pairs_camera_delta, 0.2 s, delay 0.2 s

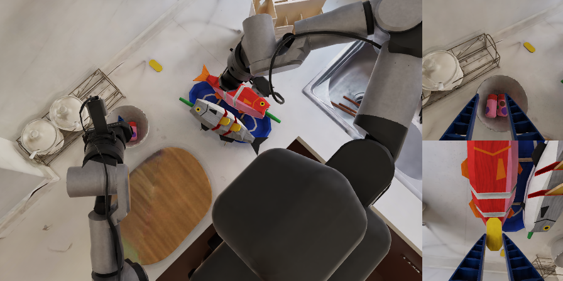R 41 -184 999, -22 6 97, -53 83 -18, 25. L -279 -54 948, -18 -52 83, 97 -25 6, 39. Camera 1240, 0 -21 -98

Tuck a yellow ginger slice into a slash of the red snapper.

R: position x=-2 y=+2 z=+4 rotation rx=+0.0 ry=-0.1 rz=+0.0 grip=-7 | L: position x=+0 y=+0 z=+0 rotation rx=+0.0 ry=+0.1 rz=-0.1 grip=+1
